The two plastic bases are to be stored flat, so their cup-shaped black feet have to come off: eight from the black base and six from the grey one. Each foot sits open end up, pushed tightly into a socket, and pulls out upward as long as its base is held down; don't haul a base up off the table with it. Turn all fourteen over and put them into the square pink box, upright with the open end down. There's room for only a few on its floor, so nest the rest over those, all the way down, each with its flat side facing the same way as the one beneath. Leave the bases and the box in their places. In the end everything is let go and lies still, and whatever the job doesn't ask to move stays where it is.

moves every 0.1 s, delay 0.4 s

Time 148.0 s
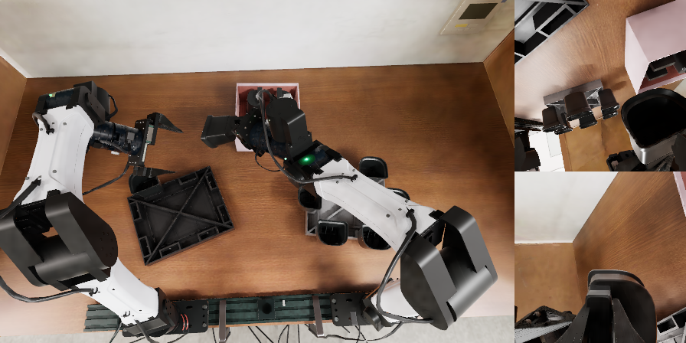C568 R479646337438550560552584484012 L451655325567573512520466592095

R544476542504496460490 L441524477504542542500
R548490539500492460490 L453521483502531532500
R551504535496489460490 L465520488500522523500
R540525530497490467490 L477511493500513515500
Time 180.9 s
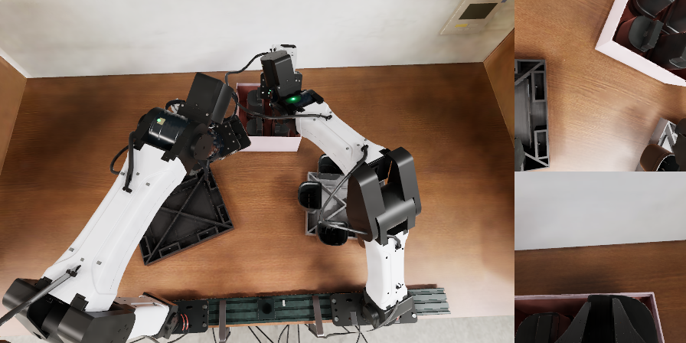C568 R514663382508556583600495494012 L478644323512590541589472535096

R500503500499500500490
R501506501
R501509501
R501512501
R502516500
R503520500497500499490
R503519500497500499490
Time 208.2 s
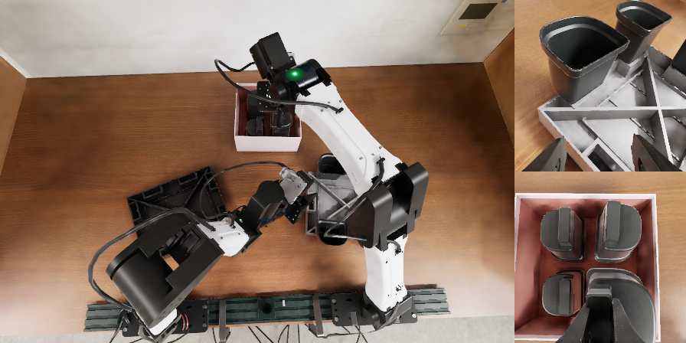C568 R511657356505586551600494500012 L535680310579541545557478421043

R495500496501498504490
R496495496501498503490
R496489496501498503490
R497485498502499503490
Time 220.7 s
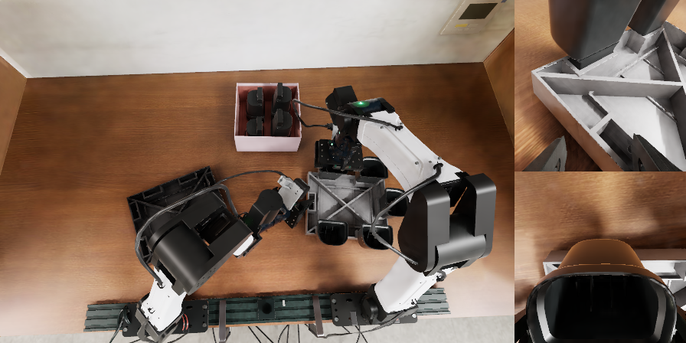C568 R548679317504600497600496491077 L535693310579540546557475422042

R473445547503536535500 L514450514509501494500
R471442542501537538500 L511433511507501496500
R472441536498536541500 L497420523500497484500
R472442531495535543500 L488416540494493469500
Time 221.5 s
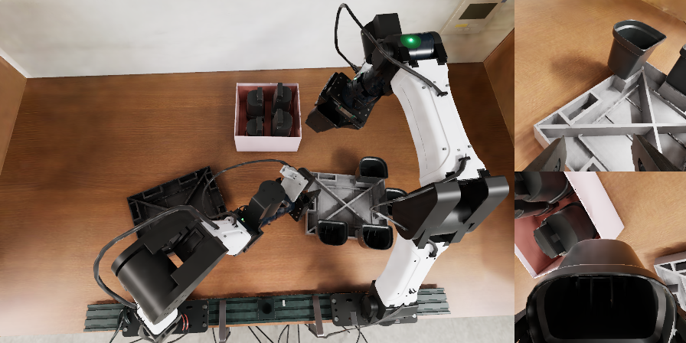C568 R535645341462592513576539448077 L536674314582531548556473422042

R485462491471517549500 L469461541469511458500
R488462485469514549500 L472461542470514460500
R491458480470510546500 L477458545472517464500
R493456476470505543500 L480458549474519467500
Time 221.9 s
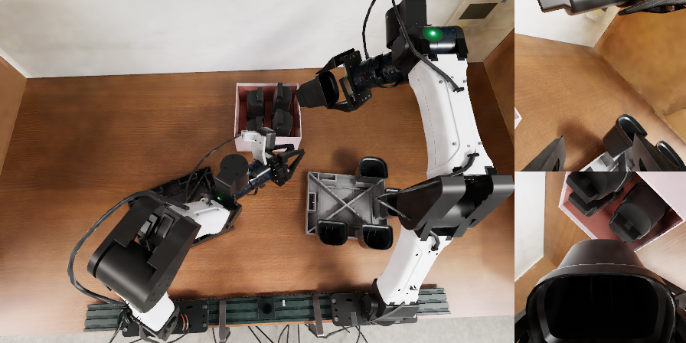C568 R530632351432570521535556425077 L523654331584503554543436436044

R489462479478501531500 L483466546474520471500
R485469484485499520500 L484474542473520475500
R488472486491498512500 L501493524477516484500
R492472487495498507500 L517504509482511491500
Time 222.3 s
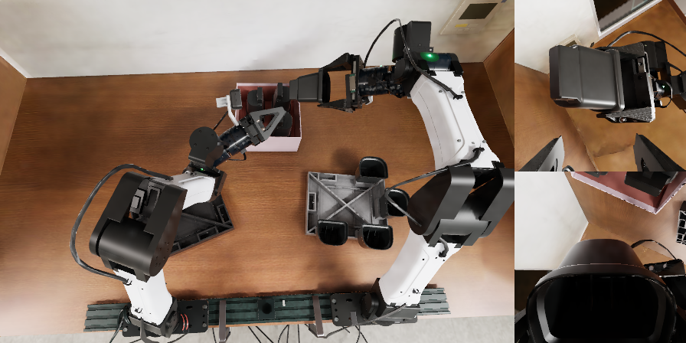C568 R529629354410540519498541409077 L513636347585478548505413451046

R493472488499498505500 L517510502489506496500
R493472489502498503500 L513510503494504498500
R493473489502498503500 L505509506497501499500
R493473489503498503500 L501509509
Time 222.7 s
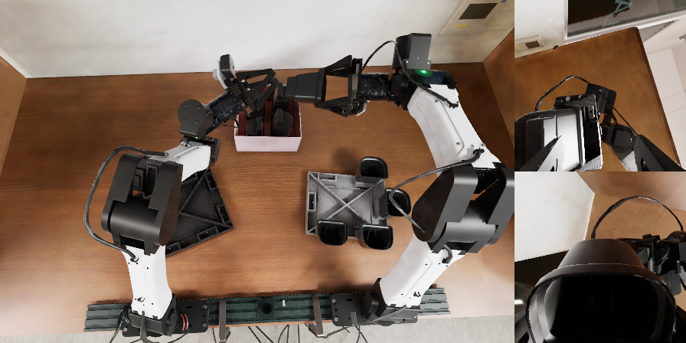C568 R529627354405525517489524404077 L510625358585466541477407471046

R495477491503498502500 L500509509
R497487494 L501510509
R498496498 L500509507
L500505504
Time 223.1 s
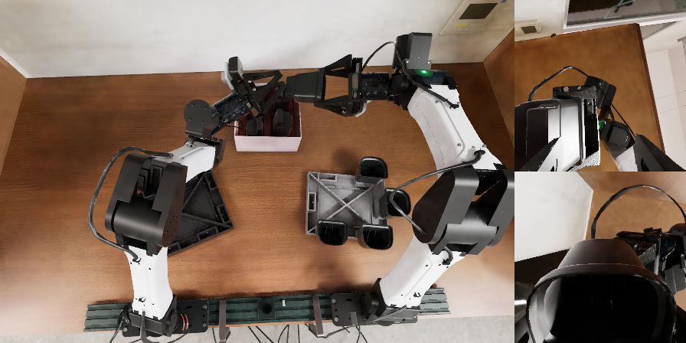C568 R528624353404523517489522403077 L514625357586467538474406478046

L499501502
L499499502
hold
hold
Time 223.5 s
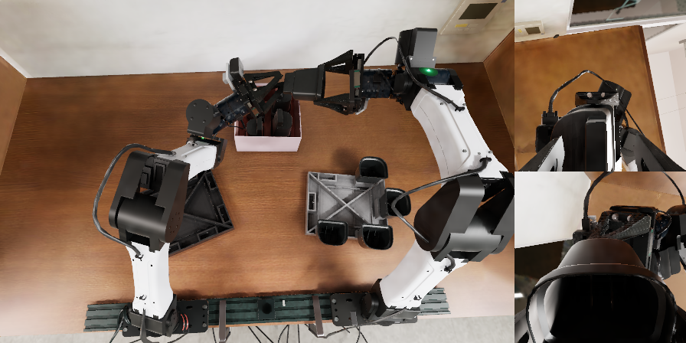C568 R527619351404521516490524403077 L514628358586467539474406479046

hold
hold
hold
hold
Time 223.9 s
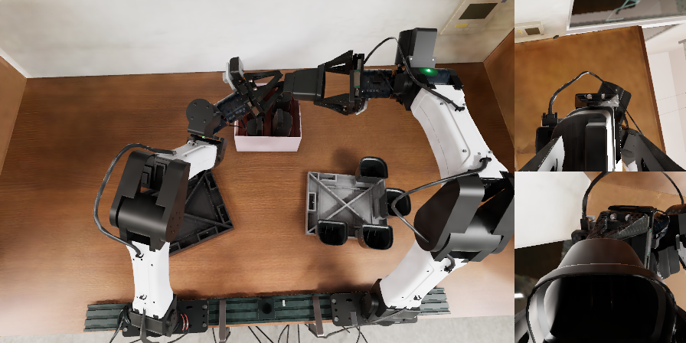C568 R527619351404521515490524403077 L514627359586467539474406479046

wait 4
R501502501
R501502501
R501502501
R500502501
R501502501
R500502501 L508499499499501498500
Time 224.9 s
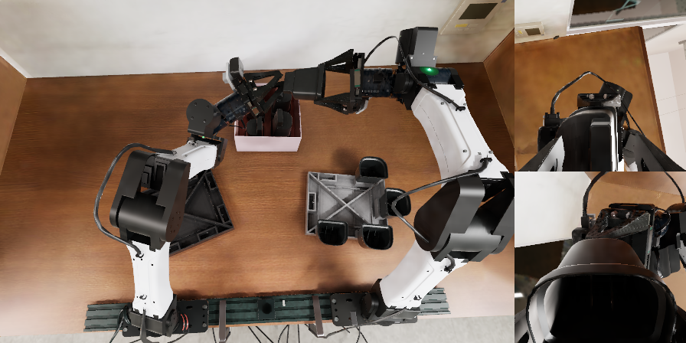C568 R527619351404521516490524403077 L514628359586467539474406479046

R500502501 L516499498497503496500
R501502501 L518497497498503496486
R500502501 L518494494499502497486
R500502501 L511492495500501498493
L505492497
L502492498
L502492498
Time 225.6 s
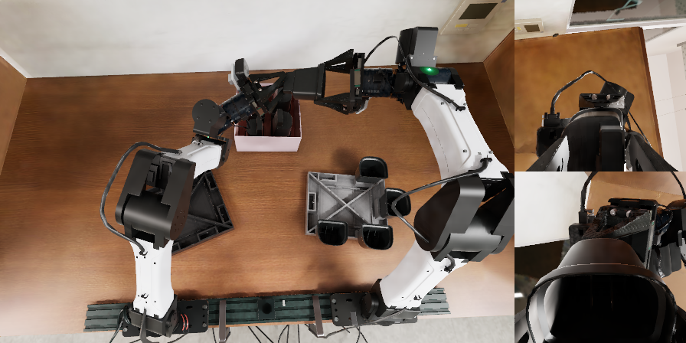C568 R527619351404521516490524403077 L518628359586466539471406482036

L502492498
L502493497
L502495497
L502495497
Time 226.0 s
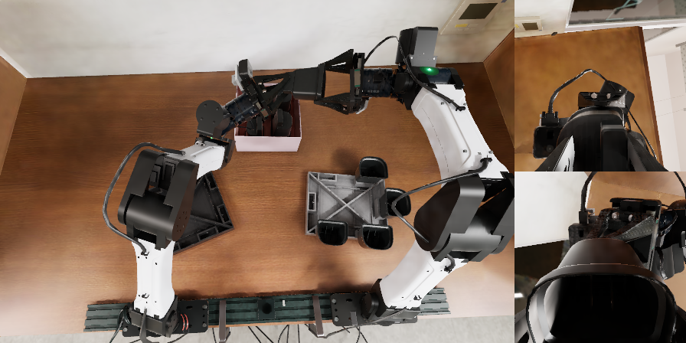C568 R527619351404522516490524403077 L519628359586466539471406482033

L501495498
L500495499
L499495499
L499495499
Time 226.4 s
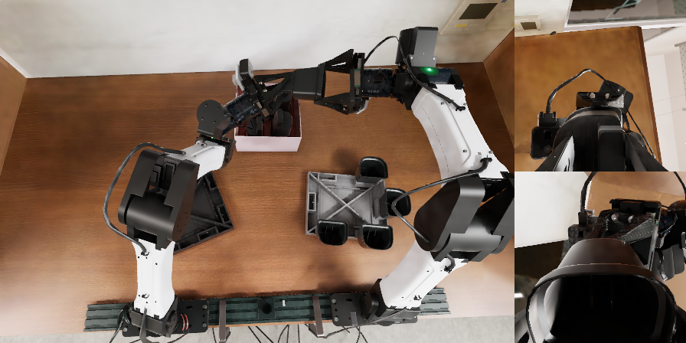C568 R527619351404522516490524404077 L520628358586466539470406483033

L499495499501500500468
L499496499501500500468
L499497498501500500488
L500498498501501500489
L500499498501501500490
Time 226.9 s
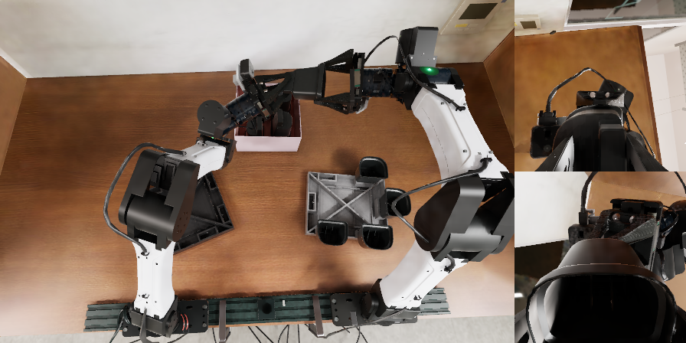C568 R527619351404522516489524404077 L520627358586465539470406483022

L500499498500501500490
R500499499500499501514
R500499499500499501514
R500499499500499501509
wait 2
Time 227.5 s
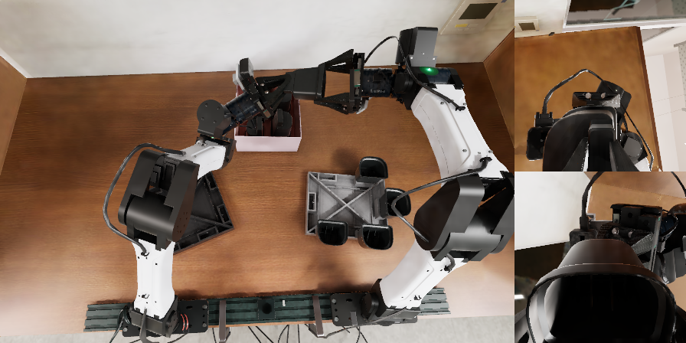C568 R527620352404522516489524404079 L520627358585465539470406482011

hold
R510497502500501500506 L485497503500496501490
R520494503501501500506 L470494506500493502490
R526499496512500488500 L472491511498485508490
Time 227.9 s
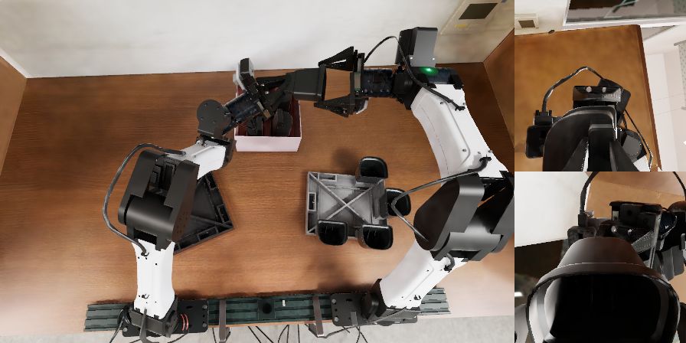C568 R527619351403521515490524403090 L520627358586465538470406483011

R532505490525500476500 L476492518495477514490
R533522484534494463500 L481496513498472521490
R534537478534489456500 L480497508502470526490
R538538475536482452500 L479499509504472531490
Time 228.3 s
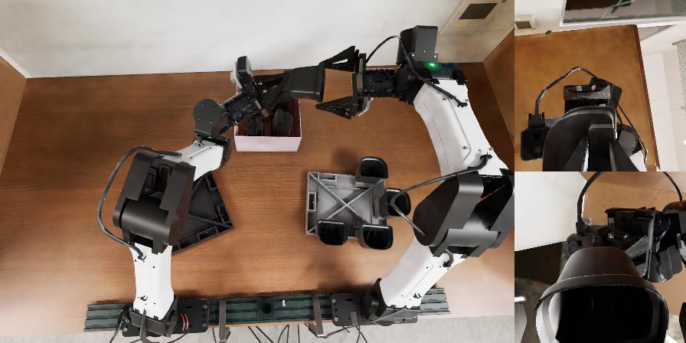C568 R529619350403522513490518402095 L517624358585467540471406483011

R541537473536477450500 L482501510504474534490
R545540470531472450500 L483507513504478537490
R548545468525468449500 L484505515504481540490
R551548470521464450500 L486514518501486543490
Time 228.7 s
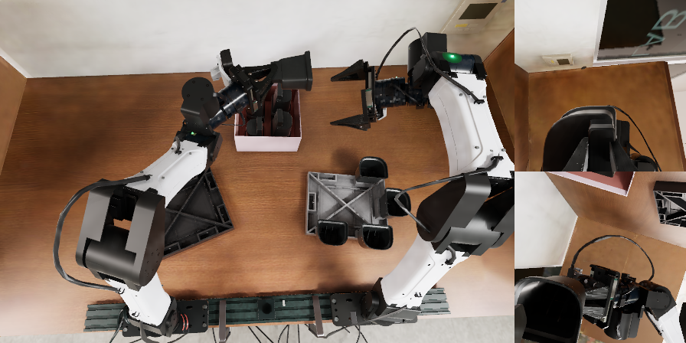C568 R535628343412546513505536407095 L511622361578490562495401490011

R553547471518461450500 L488523521498490545490
R556543470513457451500 L490521521497494546490
R558537470509455452500 L492524521495497547490
R557531471505455455500 L492528516493501548490
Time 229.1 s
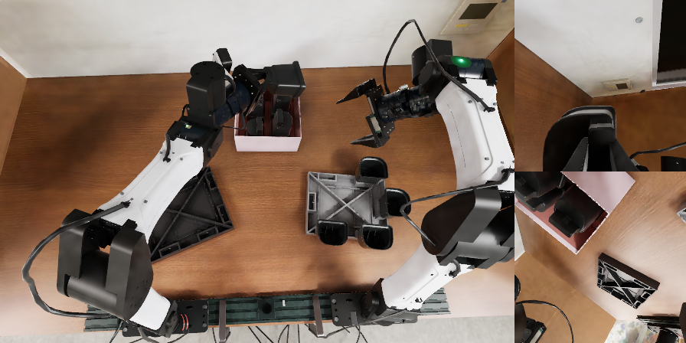C568 R545643333438577511548549427095 L506628362563523574534406500011

R557526471502457458500 L492526513493504548490
R543526479501470470500 L489530507492508550490
R529528486501482480500 L487538503491511552490
R517519489500492488500 L490556507492511545490
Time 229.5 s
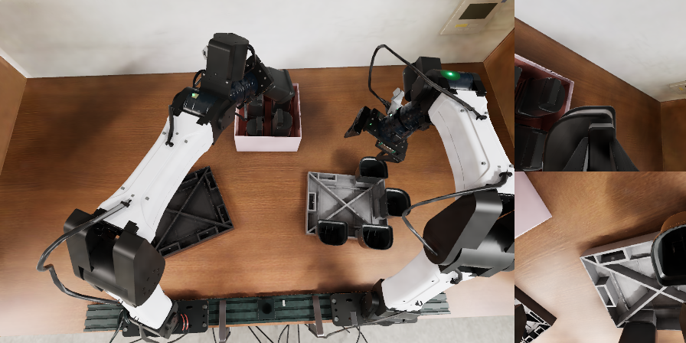C568 R560661322473596501588525460095 L504630364543554573571430509011

R512507489499496492500 L493569512493510538490
R509499492500498494500 L493567511494507526490
R508498494501499495500 L493557508496504517490
R507498494501500495500 L494540504497502511490
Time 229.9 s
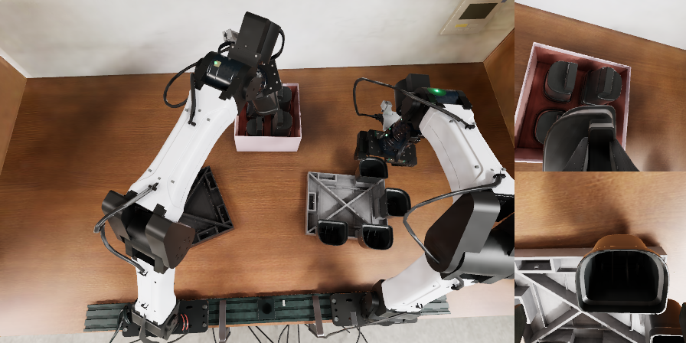C568 R572672317497600498599503489095 L502636362519575563595471507011

R507498494501501495500 L494532500496501509490
R506497495501501496500 L495522500497500508490
R504497497 L495522500497500507490
R502498499 L496522499497500507490
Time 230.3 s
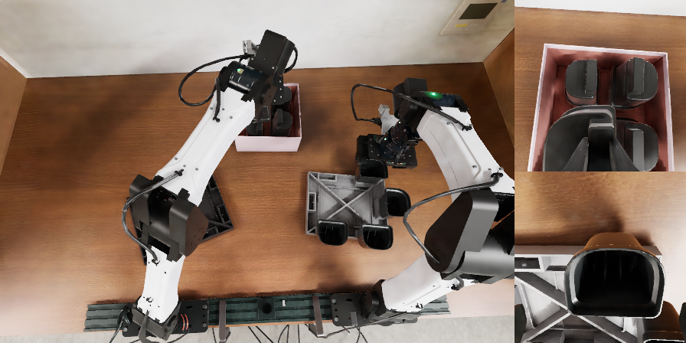C568 R573673316499600497600501491095 L501649365507579561600491501011

L497522499496501506490
L498519499497501505490
L499516500497500504490
L499515500497500503490
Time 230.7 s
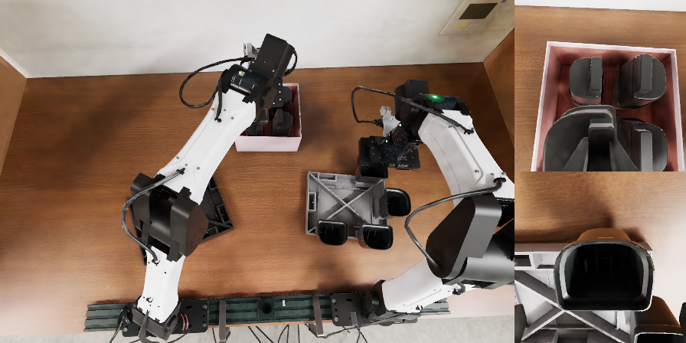C568 R575673314503600498600497491095 L500651365505579561600493501011

L500510500
L500503500
hold
L500498500
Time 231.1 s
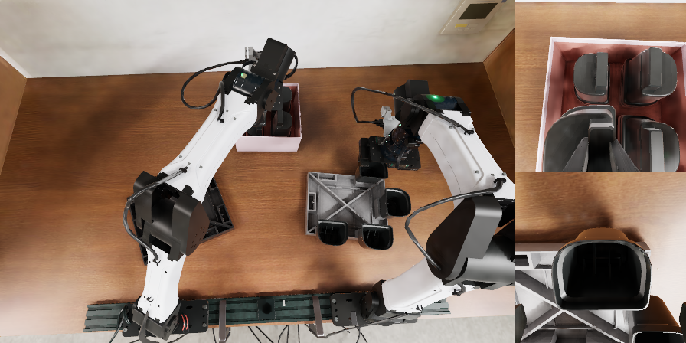C568 R575673314503600498600496491095 L500654365502580560600497500011

L500498500
L500497501
L500497501
L501497501
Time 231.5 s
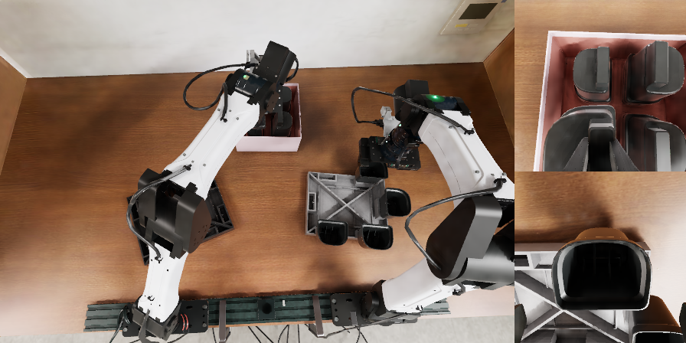C568 R575673314503600498600496491095 L500656365501581558600498500011

L501497501
L501497501
L501497501
L501498501
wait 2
